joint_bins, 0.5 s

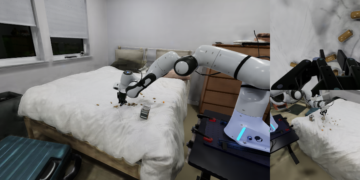R joints -3 76 0 -54 -23 151 -54, 846 -59 29, 36 -20 -91, -85 32 -41, 29. Camera 172 800 564, 49 -80 -35, -84 -53 4

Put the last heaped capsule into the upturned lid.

125 137 130 144 131 121 121 84
